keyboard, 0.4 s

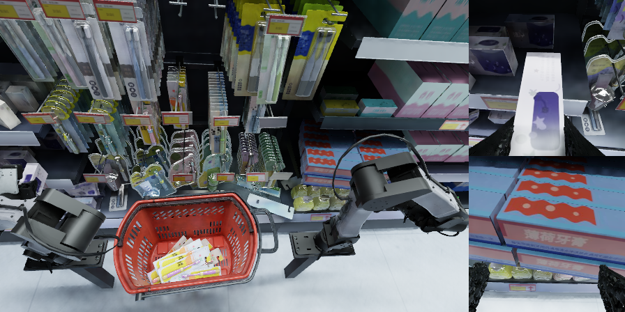R 577 685 434, -2 48 88, 100 -6 5, 93. L -564 725 404, -13 48 87, 99 4 13, 32. Camera 804, 8 79 61, 100 -9 0

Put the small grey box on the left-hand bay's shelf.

R> s1 L> f1 x11
